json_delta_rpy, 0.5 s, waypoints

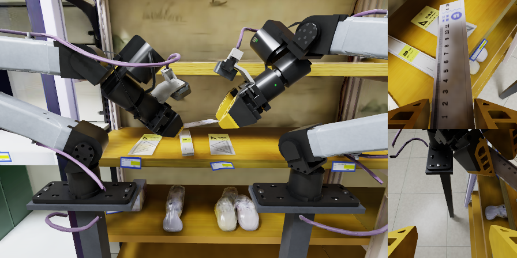R 45 -60 159, -2 79 -61, 100 0 -3, 60. L 114 53 120, 59 -53 -61, -76 -61 -20, 34. Camera -414 -8 282, 95 2 -31, 2 -100 0

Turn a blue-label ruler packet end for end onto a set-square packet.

{"right": {"position": {"x": 5.6, "y": 2.0, "z": -1.5}, "rotation": {"roll": -0.7, "pitch": -2.1, "yaw": -0.3}, "grip": 0.65}, "left": {"position": {"x": -28.9, "y": 3.1, "z": 22.9}, "rotation": {"roll": -0.6, "pitch": -3.8, "yaw": -20.5}, "grip": 0.32}}
